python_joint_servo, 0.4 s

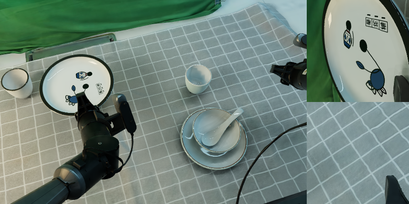R joints -23 82 -46 -1 17 8, 333 -428 134, 57 -22 -79, -49 -86 -11, 27. L joints -49 100 -58 75 45 -20, 372 95 121, 79 13 -60, -60 -8 -80, 9. Camera 11 26 766, 47 -13 -88, -26 -97 0
right.servo_j([-0.397, 1.429, -0.800, -0.014, 0.290, 0.136])
right.gripper.move(0.027)
left.servo_j([-0.860, 1.737, -1.004, 1.302, 0.784, -0.341])
left.gripper.move(0.009)

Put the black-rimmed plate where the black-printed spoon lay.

right.gripper.move(0.026)
left.servo_j([-0.834, 1.669, -0.764, 1.256, 0.990, -0.678])
left.gripper.move(0.000)
